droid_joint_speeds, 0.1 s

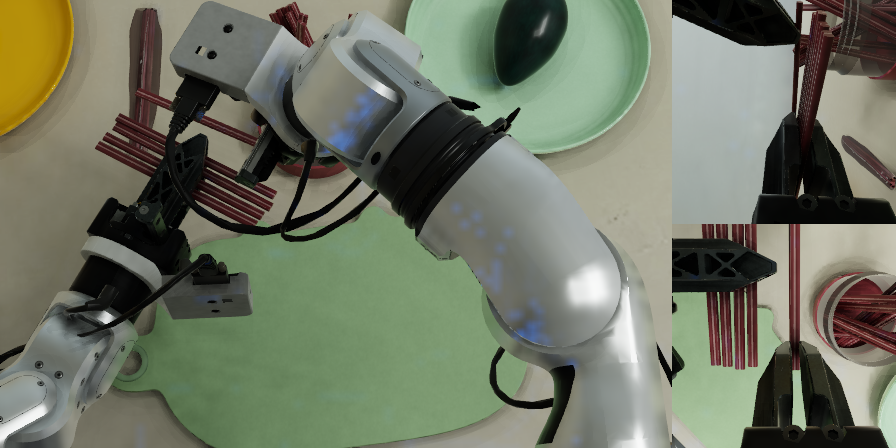R joints -97 -17 79 46 60 65 43, 358 32 118, 16 33 -93, 89 -45 0, 5. L joints -35 57 -68 -14 25 25 22, 362 89 103, 89 -45 -2, -2 1 -100, 3. Camera 26 -20 833, 36 2 -93, 0 -100 -2

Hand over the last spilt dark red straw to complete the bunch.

[-0.03, 0.07, -0.05, -0.05, 0.12, 0.24, -0.26, 1.00, 0.00, 0.00, 0.00, 0.00, 0.00, 0.00, 0.00, 0.76]
